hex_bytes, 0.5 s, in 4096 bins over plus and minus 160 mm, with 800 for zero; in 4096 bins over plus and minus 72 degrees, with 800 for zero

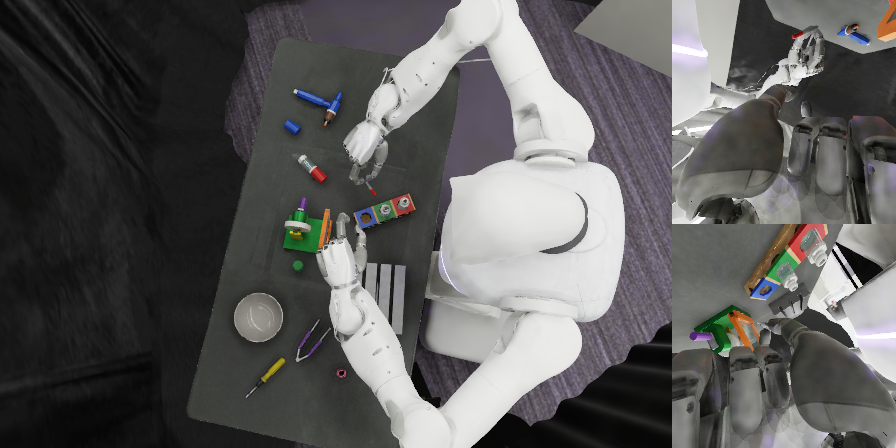R 80 1270 387, 4 81 -59, 96 14 26, 4, tips -44 -82 193, -44 -94 190, -28 -72 101, -7 -73 95, 13 -82 86. L 40 1146 240, 22 47 85, -77 -46 45, 19, tips -45 76 193, -45 104 193, -26 75 101, -7 77 96, 12 80 85. Camera 1402, 0 98 21, 100 0 0

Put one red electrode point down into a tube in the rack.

52359A7B37FA6848F4FFF8008008008008008008008008008008008008008008007FC80588A7F87FC802CE2800800800800800800800800800800800800800800800
